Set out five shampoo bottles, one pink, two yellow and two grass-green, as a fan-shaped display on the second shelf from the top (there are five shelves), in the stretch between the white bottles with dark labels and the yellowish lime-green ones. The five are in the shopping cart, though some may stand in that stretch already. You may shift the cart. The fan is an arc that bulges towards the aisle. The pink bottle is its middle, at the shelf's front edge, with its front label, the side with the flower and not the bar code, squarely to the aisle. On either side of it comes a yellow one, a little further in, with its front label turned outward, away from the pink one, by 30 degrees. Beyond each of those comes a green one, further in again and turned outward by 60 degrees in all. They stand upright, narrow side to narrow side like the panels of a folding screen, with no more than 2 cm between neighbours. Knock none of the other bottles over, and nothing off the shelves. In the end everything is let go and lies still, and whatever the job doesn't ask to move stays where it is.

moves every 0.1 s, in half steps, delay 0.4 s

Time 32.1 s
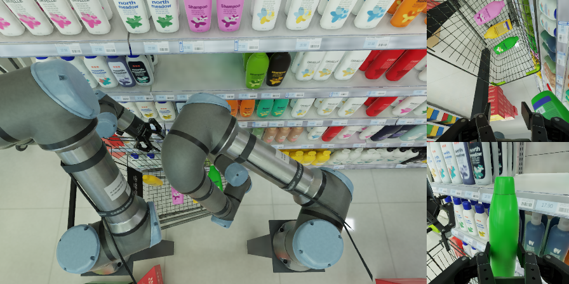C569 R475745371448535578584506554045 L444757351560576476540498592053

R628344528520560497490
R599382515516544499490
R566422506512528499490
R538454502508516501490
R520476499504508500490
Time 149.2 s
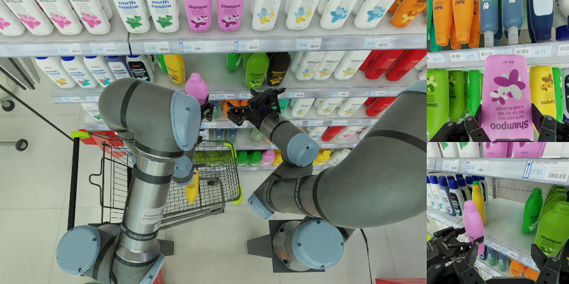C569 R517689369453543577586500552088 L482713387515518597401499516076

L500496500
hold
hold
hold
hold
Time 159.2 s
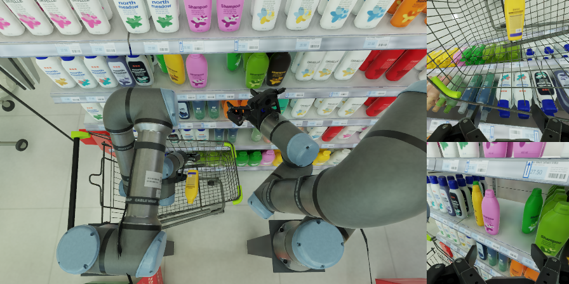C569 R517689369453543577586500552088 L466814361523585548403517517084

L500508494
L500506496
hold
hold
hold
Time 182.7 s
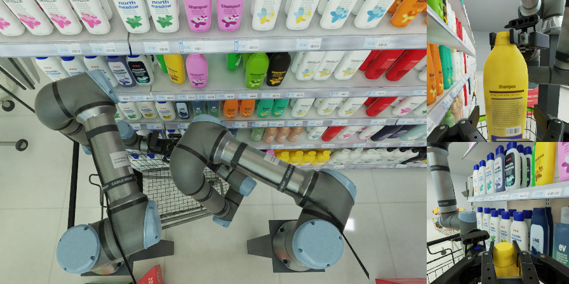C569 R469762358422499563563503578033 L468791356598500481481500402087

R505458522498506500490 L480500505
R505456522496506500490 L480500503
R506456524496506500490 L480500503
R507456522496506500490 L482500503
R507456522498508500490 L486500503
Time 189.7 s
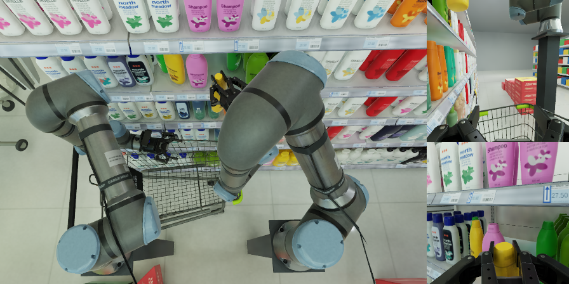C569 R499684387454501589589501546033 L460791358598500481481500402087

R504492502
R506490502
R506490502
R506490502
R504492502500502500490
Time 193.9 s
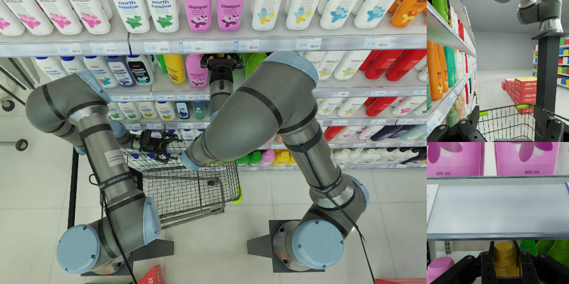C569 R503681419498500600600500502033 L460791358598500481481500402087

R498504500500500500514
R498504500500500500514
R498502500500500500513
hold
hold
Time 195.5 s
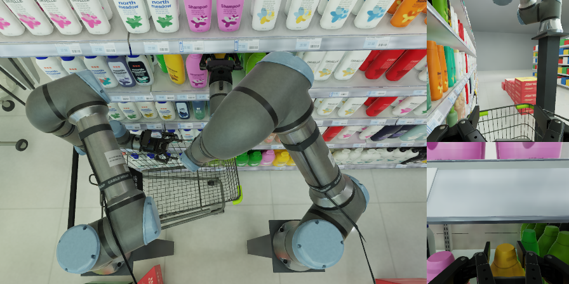C569 R502684419498500600600500502047 L460791358598500481481500402087

R503498450
R503496452500494500500
R505496452500490500500
R507496452500486500500
R509496451500482500500
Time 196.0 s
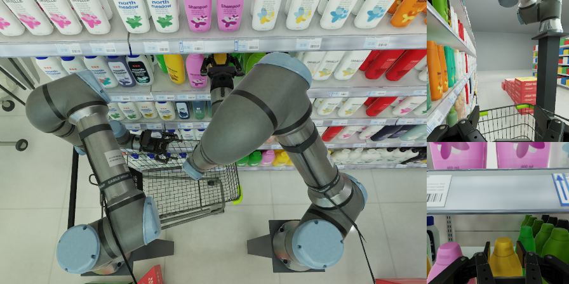C569 R503684413496501600600500504047 L460791358598500481481500402087

R509498451500478502500
R509498451500476502500
R509498452500478502500
R511498453500478500500
R511496453500478500500
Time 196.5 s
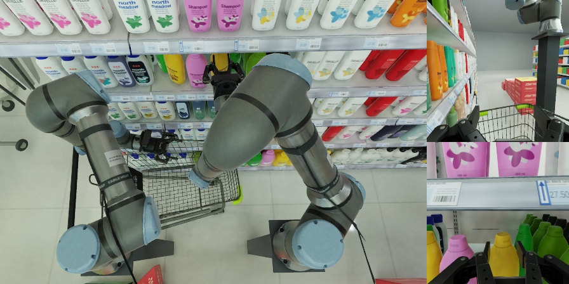C569 R503684406491501600600500509047 L460791358598500481481500402087

R511496451502476500500
R511496451502476500500
R511496453502476500500
R509498454500478500500
R508498464500482500500
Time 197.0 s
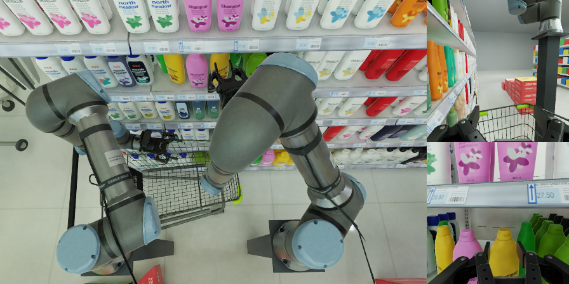C569 R505684398479501598598500521047 L460791358598500481481500402087

R508498466500484500500
R508496470500486500500
R506496470500486500500
R506496472500488502500
R506496474500488502500
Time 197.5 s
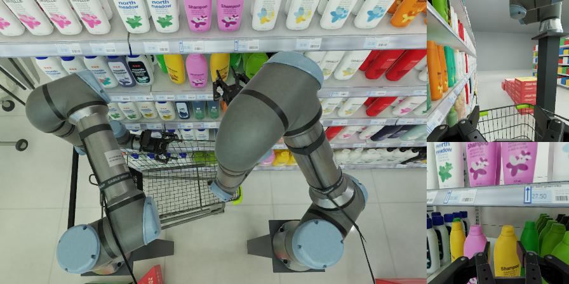C569 R506684392468501595595500532047 L460791358598500481481500402087

R506498476500490502500
R505498478500490500500
R505498480500490500500
R505498484500492500500
R505488480502494500540
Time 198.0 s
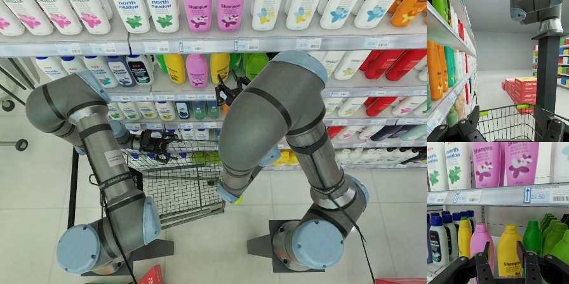C569 R507684388461501592592500539047 L460791358598500481481500402087

R506480476502496500540
R508474472502496500540
R505478478500498500540
R505484484500498500529
R503490490500500500515
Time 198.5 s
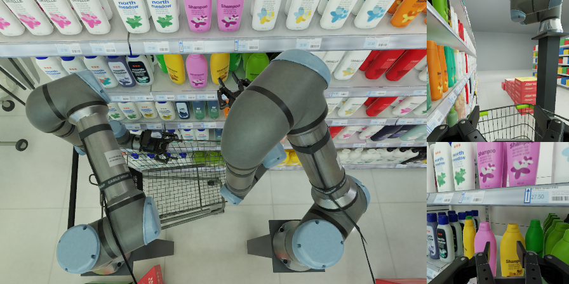C569 R507684385457501590590500543047 L460791358598500481481500402087

R502494496
R502496498
hold
hold
hold
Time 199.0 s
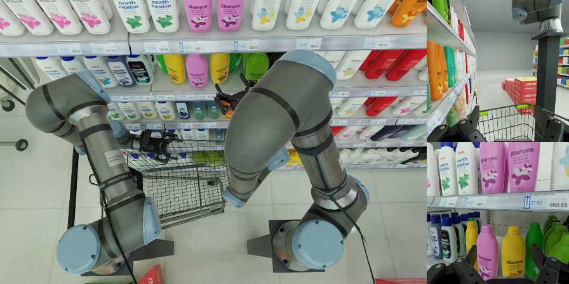C569 R508681382456501590590500544087 L460791358598500481481500402087

hold
hold
hold
hold
hold
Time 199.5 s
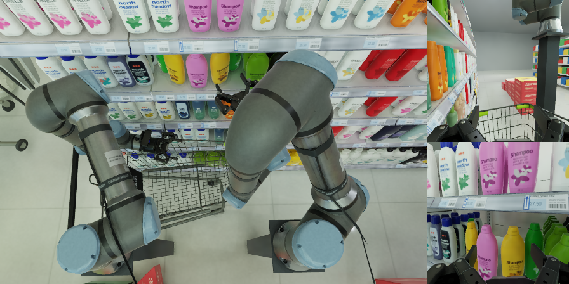C569 R508681382456501590590500544087 L460791358598500481481500402087

hold
hold
hold
hold
hold
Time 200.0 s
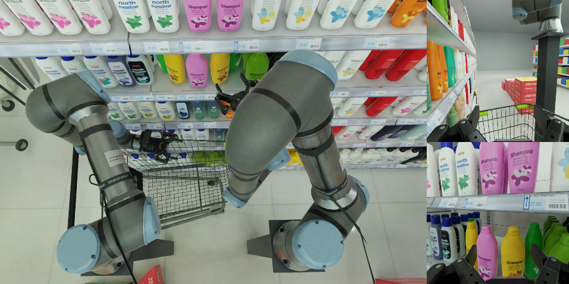C569 R508681382456501590590500544087 L460791358598500481481500402087

hold
hold
hold
hold
hold
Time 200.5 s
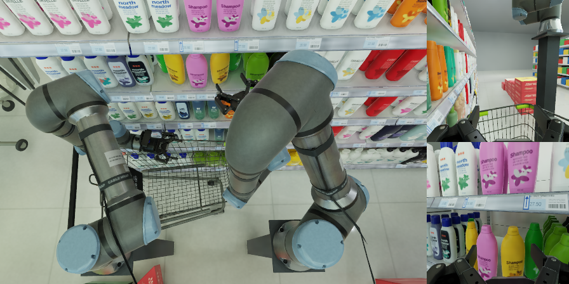C569 R508681382456501590590500544087 L460791358598500481481500402087

done
